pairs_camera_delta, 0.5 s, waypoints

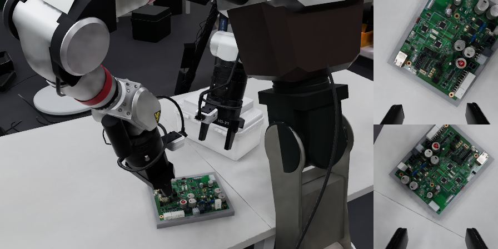R 74 41 1025, -20 95 22, -83 -29 48, 65. L -74 138 923, 17 68 71, 74 40 -55, 66. Camera 691, 0 -86 -52

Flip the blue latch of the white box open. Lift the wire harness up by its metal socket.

R: position x=+34 y=-103 z=+59 rotation rx=-7.7 ry=+2.0 rz=+7.5 grip=+1 | L: position x=-52 y=-70 z=+118 rotation rx=+1.8 ry=+31.2 rz=+33.5 grip=+1
